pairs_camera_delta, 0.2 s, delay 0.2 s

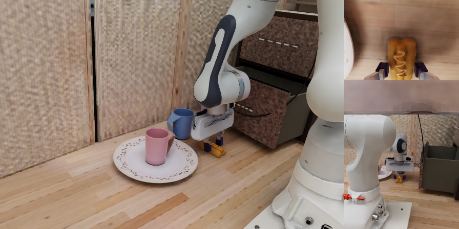R 148 108 969, 5 96 28, 70 -23 67, 52. Camera 505, 9 -91 -41

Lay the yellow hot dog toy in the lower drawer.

position x=+1 y=-99 z=-23 rotation rx=+0.5 ry=-11.4 rz=-3.1 grip=-41
